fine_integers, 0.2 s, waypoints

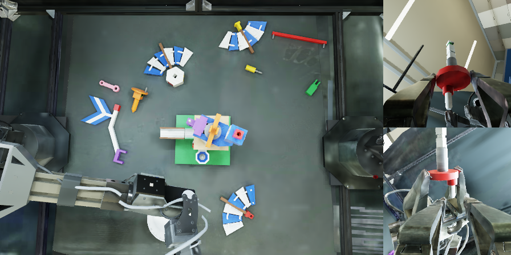R -237 -70 392, -18 97 16, 46 -6 88, 20. L -267 -32 393, -80 -21 56, -40 -49 -77, 42. Camera 2 -4 694, 9 2 -100, 1 -100 -2
-23652,-6998,39183,-2474,-17574,-19725,2041,-26740,-3220,39332,-8978,-7878,19998,4173

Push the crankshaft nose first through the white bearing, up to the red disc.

-23663,-7647,38844,-2291,-17633,-19752,2060,-26722,-3250,39340,-8990,-7869,19958,0
